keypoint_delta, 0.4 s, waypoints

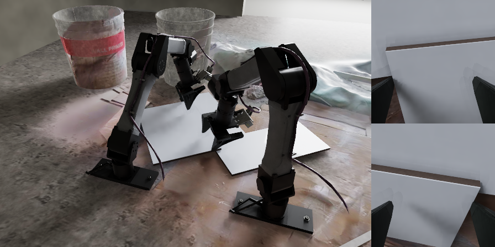R 89 609 772, -7 98 17, 32 19 -93, 87. L 4 607 1026, 31 95 -7, 26 -15 -95, 87. Camera 644, 0 57 82, 100 0 0

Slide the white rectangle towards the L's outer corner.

R503484478498498503497501503 L491484520495500497496501497
